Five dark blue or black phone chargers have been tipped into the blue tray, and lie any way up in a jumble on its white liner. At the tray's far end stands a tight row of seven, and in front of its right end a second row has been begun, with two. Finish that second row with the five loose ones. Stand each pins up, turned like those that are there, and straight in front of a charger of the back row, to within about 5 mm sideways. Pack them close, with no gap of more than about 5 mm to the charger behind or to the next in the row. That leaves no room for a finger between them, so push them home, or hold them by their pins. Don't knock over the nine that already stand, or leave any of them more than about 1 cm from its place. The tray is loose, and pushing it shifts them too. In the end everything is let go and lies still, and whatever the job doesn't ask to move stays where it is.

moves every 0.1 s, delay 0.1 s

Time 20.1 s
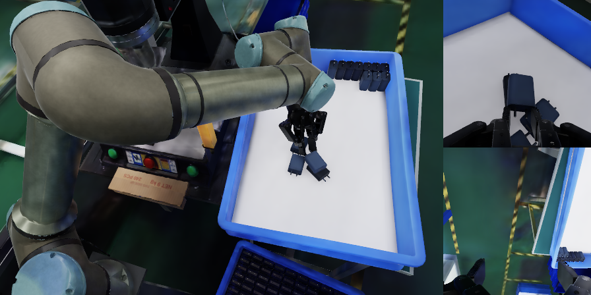C559 R626583295514587547403501526087 L534673344511573432412475459029

L499502499
hold
hold
hold
hold
L500500500500500500472
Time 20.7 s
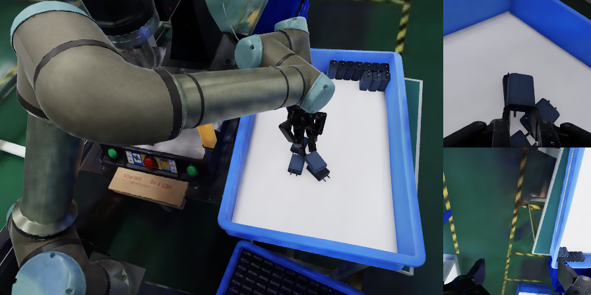C559 R626583295514587547403501526087 L534673344511572432413475459029

L500500500500500500472
L500500500500500500474
L500500500500500500482
L500484500500500500482
L500468500500500500482
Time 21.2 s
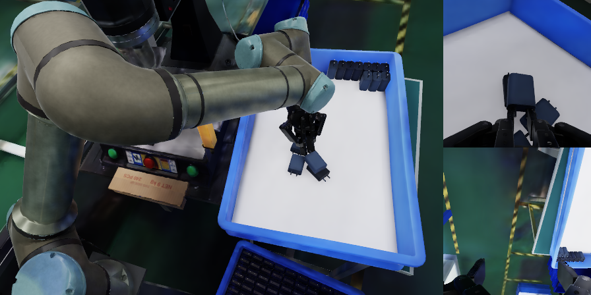C559 R626583295514587547403501526087 L534673344511572432413474459019

L506463508504504494490
L512470516507508488490
L515476521509511484490
L514476522509511485490
L514476522509511485490
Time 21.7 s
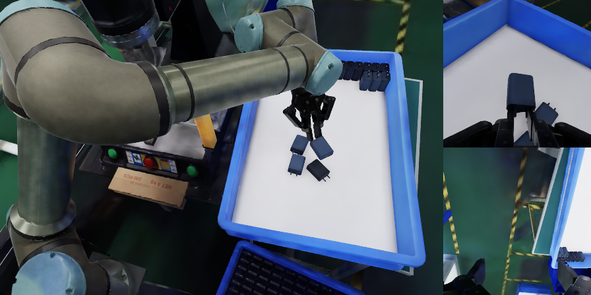C559 R626583295514587547403501526087 L538660349515576436406490466019

L514476522509511485490
L514475522508510484490
L514475522509510485490
L509483514506506490490
L503491507503503496490
